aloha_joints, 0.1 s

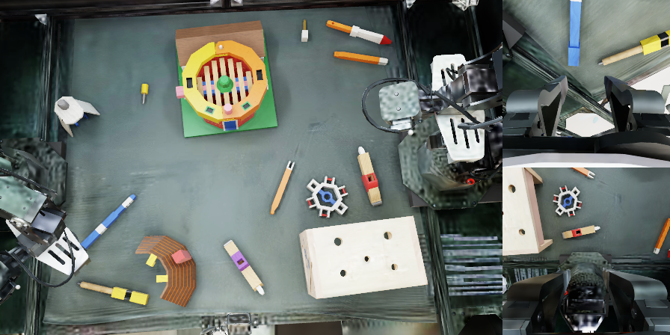R joints -2 -41 25 0 102 -1, 0 -322 282, 1 4 -100, 100 1 1, 39. L joints -29 -21 49 -23 66 110, -161 325 109, -29 21 -93, -64 -77 3, 41. Camera -191 -26 901, 23 -2 -97, -5 -100 0
[-0.513, -0.370, 0.859, -0.397, 1.150, 1.918, 0.64, -0.028, -0.714, 0.444, 0.006, 1.783, -0.017, 0.62]

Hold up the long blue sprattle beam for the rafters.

[-0.594, -0.354, 0.904, -0.337, 1.091, 1.889, 0.66, -0.032, -0.687, 0.447, 0.006, 1.784, -0.021, 0.62]
